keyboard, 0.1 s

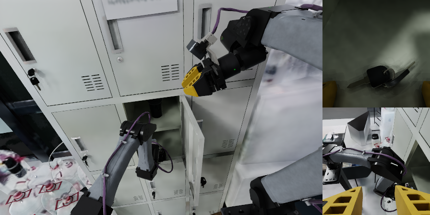R 53 180 362, -91 41 0, -1 -2 100, 30. L -116 714 588, -5 46 89, 100 -4 7, 87. Camera 727, -6 56 83, 100 10 0

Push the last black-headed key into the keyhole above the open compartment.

R> x1 L> w3
